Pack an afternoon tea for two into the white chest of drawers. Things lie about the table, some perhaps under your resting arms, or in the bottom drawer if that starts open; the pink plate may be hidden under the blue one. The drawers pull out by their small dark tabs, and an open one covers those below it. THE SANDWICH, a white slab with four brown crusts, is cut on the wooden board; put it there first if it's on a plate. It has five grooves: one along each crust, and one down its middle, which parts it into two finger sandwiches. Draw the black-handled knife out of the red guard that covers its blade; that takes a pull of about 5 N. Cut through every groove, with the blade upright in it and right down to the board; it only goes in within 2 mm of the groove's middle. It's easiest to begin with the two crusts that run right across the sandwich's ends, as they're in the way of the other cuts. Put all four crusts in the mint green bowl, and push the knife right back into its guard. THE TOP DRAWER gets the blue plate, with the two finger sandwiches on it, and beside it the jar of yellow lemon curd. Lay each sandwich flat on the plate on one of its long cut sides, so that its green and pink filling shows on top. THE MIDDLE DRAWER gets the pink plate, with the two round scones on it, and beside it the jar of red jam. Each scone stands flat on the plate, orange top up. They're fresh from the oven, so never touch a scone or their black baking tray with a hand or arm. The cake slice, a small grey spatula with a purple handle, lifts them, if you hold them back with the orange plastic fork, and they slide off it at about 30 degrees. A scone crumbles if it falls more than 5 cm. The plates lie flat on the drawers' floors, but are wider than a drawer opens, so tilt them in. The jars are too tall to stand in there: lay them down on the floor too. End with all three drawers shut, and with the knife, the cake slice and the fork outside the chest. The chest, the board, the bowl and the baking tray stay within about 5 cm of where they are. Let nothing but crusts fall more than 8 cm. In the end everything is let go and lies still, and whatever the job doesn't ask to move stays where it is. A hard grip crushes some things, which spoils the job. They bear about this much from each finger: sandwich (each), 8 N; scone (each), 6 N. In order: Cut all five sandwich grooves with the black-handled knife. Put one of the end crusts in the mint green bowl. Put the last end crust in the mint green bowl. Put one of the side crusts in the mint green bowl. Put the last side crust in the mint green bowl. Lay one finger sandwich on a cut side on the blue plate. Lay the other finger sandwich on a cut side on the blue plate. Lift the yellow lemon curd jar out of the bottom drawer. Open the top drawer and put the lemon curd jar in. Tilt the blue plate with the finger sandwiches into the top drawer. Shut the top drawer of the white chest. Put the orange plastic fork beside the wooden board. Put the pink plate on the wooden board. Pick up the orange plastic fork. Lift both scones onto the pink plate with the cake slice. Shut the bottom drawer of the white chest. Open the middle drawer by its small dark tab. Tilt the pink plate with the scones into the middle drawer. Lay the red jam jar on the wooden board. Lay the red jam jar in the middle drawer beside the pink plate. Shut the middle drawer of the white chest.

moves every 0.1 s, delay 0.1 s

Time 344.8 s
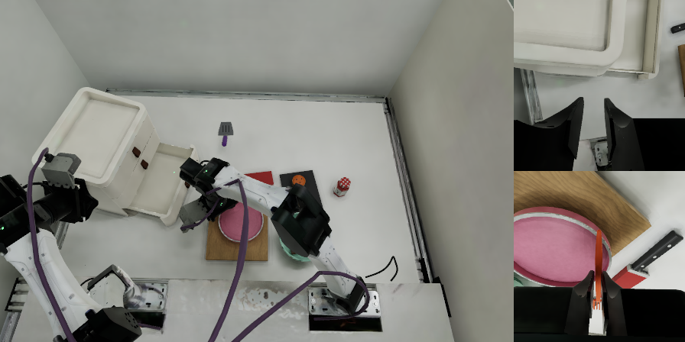C562 R483727339499600502442498581006 L398685324514568572599497484025

R515478516504518506494 L508457494496491499500
R511478513504515506494 L505465496498493500500
R511478513504514506494 L508469502499492500500
R510479512504514505494 L512472509500492500500
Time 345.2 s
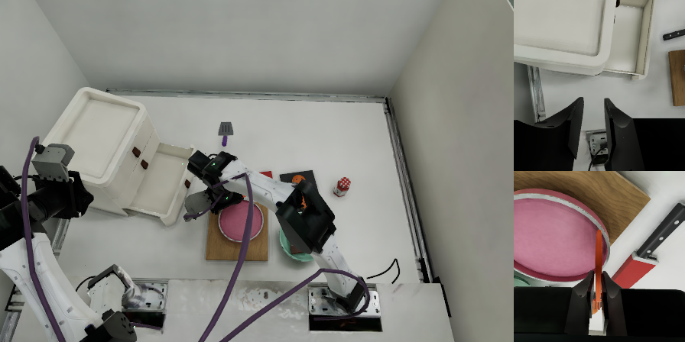C562 R488726342498600502454497589006 L400673323509567573599498489025

R512480514504516505494 L517464516502492501500
R511480513504514505494 L510466515504491502500
R512479513504514505494 L511475521505490502505
R512479513504514506494 L516486526505492502505
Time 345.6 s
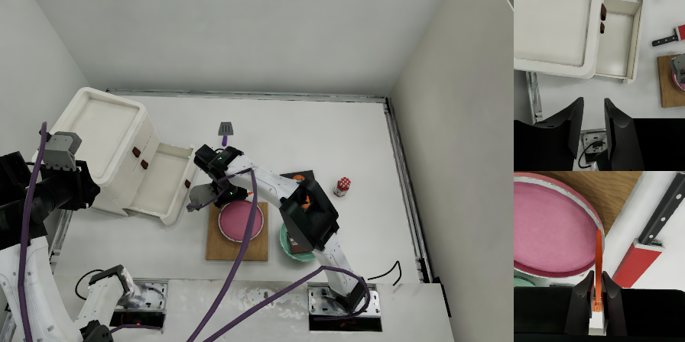C562 R492726346498600503465497594006 L407665326508567574599499490025

R513479514505515506494 L526490532506495502500
R511479512505513506494 L520490530506494502500
R511480512505514506494 L516497532506492501500
R510480512505515506494 L517503533505491500500
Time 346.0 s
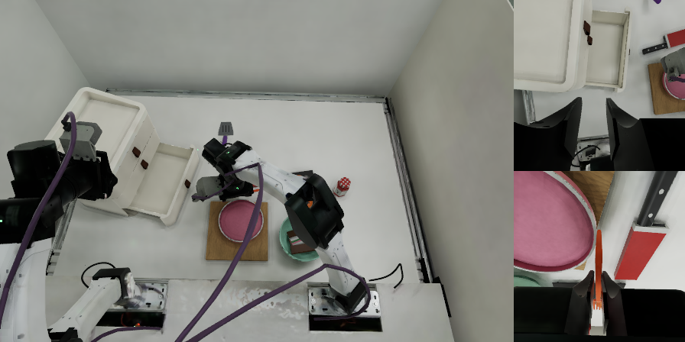C562 R496725349498600504477496597006 L417664331510566575599500487029

R512480513505517506494 L524508536505493500500
R511480512505515505494 L523505531505494500500
R511480512505515505494 L522505532505493499505
R511480511505515505494 L522507533505493499505
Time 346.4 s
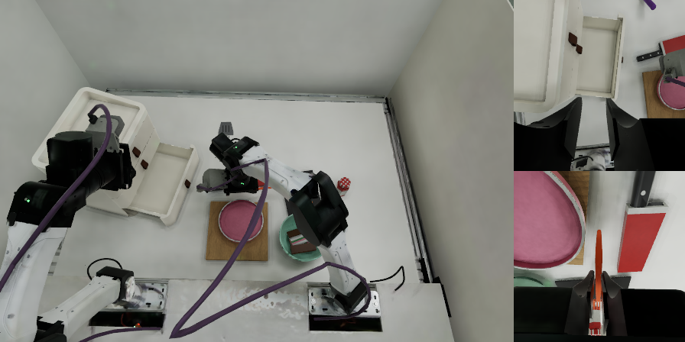C562 R501725351497600505490495599006 L425668339509567574599500488030

R513480512505517506494 L527509535506494499500
R512480511505515506494 L524508531506495499500
R512479512505515506494 L524508532505494499500
R512479511506516506494 L525507532506494499500
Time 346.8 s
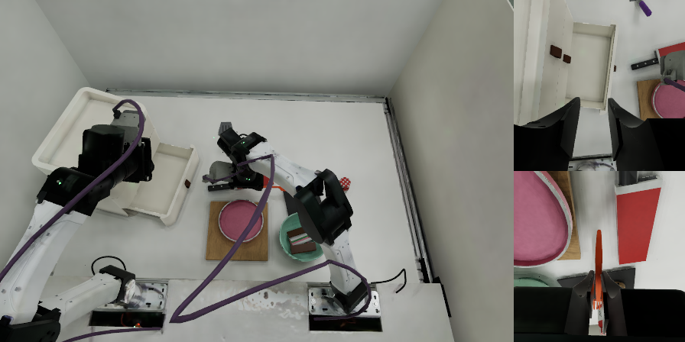C562 R505724354497600506503494600006 L433674346508567573599500489034

R513480511506517506494 L530510535506494499500
R510481509505514506494 L524507529505495499500
R510481510506515506494 L525506530506494499506
R511481511506516506494 L526504531506494498506
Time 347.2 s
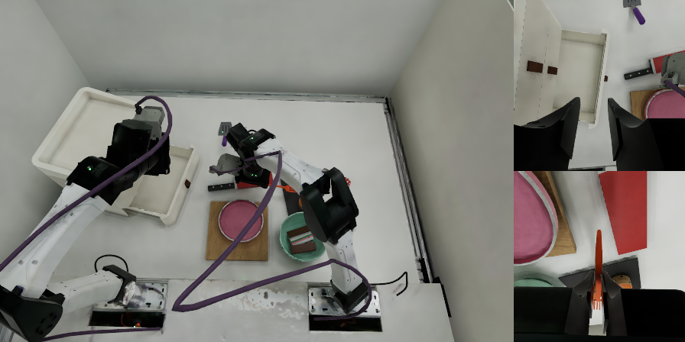C562 R510723356497600507517493598006 L441679353507568573600500491035

R513481511506518506494 L533505535507494498500
R510480510506514505494 L526500529506495498500
R510480510506515505494 L526497531508495498500
R511481509506515505494 L527493533509494497500
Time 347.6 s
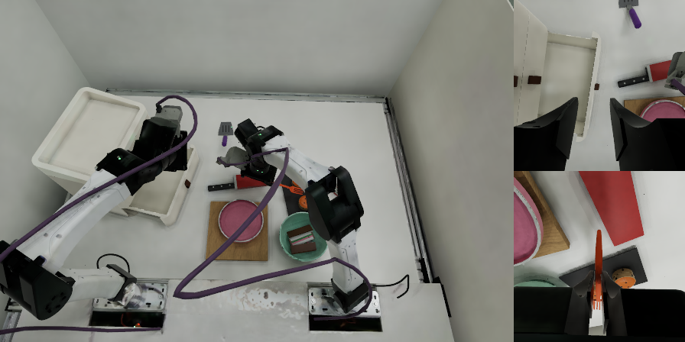C562 R514723358496600509530493595006 L448687359504569572600501493039

R514481510506517506494 L534495538509494497500
R512481509506514505494 L528496531507495497500
R512481510507515505494 L528498530507495498505
R511481509507516506494 L528497531507495498505
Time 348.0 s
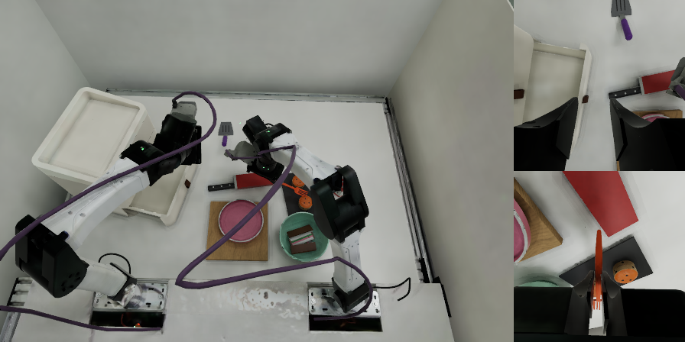C562 R519723359496599510543493590006 L456691366503569572600501495040

R513482509507518506494 L535498536508495498500
R511481509507514505494 L529497530507496498500
R511481510507515505494 L528500528507495498500
R511482509507515505494 L529498529507495498500
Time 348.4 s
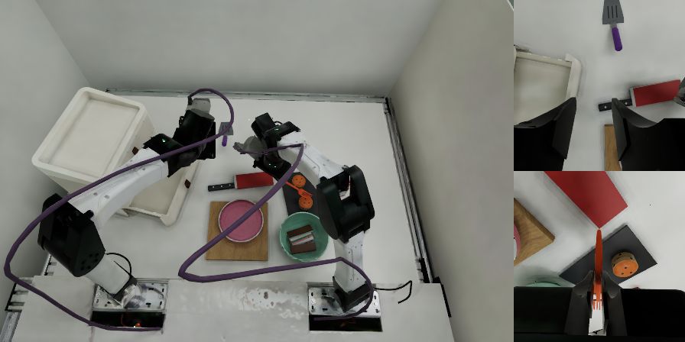C562 R523722360496599511555492583006 L464696373501569572600502496044

R514482508507517505494 L535499536508495497500
R511482508507514505494 L530498529507496498500
R511481508507515505494 L527502529506496498505
R511482509507515505494 L526502531507496498505
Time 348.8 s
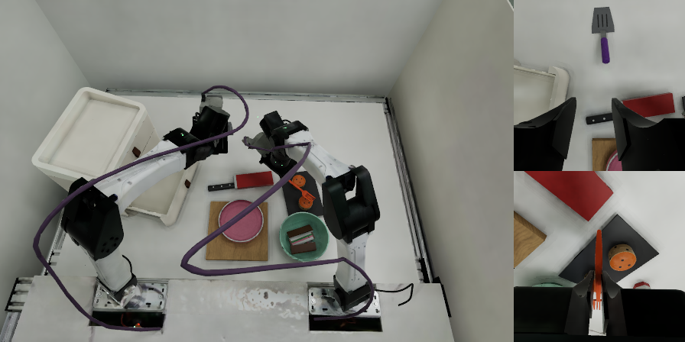C562 R527722361496599513565493576006 L471700380500569573600501498044

R514482509507517505494 L531503538508496497500
R512483508507515504494 L526503530507497498500
R512482508507515504494 L515510527506497498500
R511482508507515504494 L505513527507497498500
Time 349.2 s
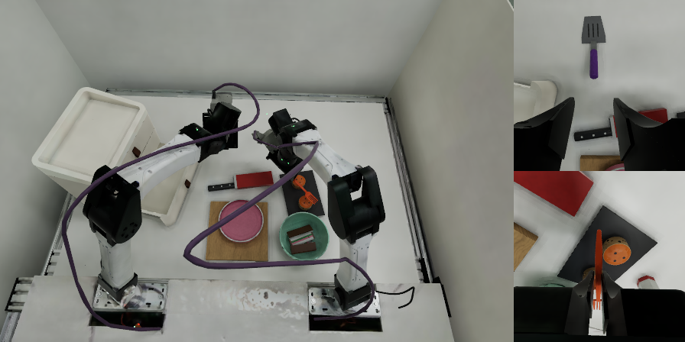C562 R532721362497599514575493566006 L477706388500568573600501499048

R513482508507516505494 L501517533507497498500
R513483508507515504494 L500518530506498499500
R513483508508515504494 L494526527504498500500
R512483509508516504494 L492529524503498501500
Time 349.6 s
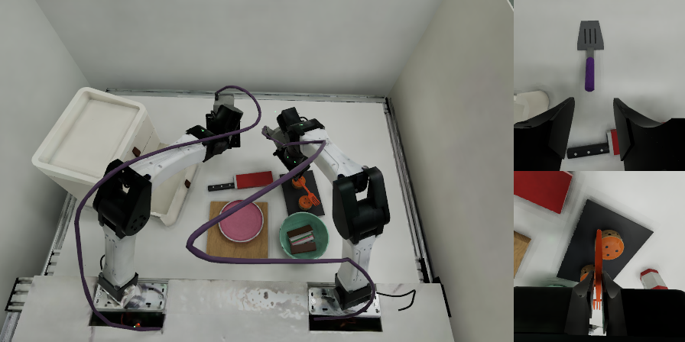C562 R536721362497599515583494556006 L478713394499567574600500501048

R514483509508518505494 L492533523502499501500
R512482510508516504494 L493530518
R516482511508520504494 L496521512
R519482511508523505494 L499508507
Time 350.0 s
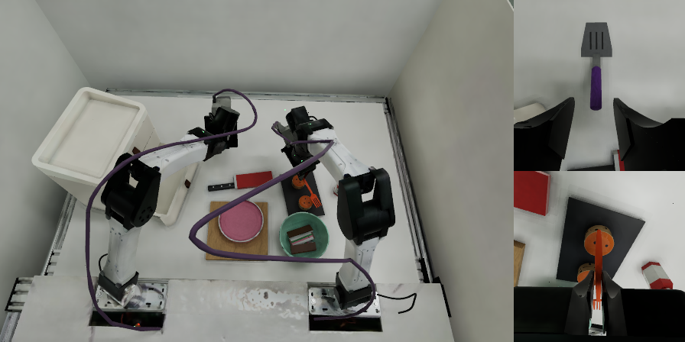C562 R541721363498599517590495543006 L475723399497568574600500504048

R524483511508526505494 L504495508504501500500
R529482511508529505494 L505492509504501500500
R528482512509529505494 L504493508504501501500
R527481513509529505494 L504493507504501501500
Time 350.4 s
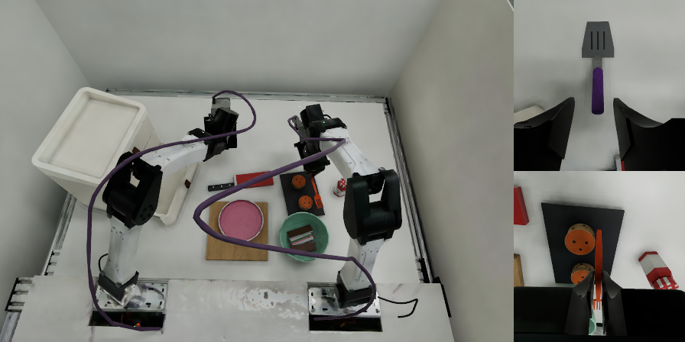C562 R548720364499598518598497521006 L474724400497567574600500504048

R525484515510526504494 L504493508504501501500
R522486517511522504494 L504493507503500500500
R518487517511518503494 L504493507503500500500
R511486514510512502494 L504493507503500500500
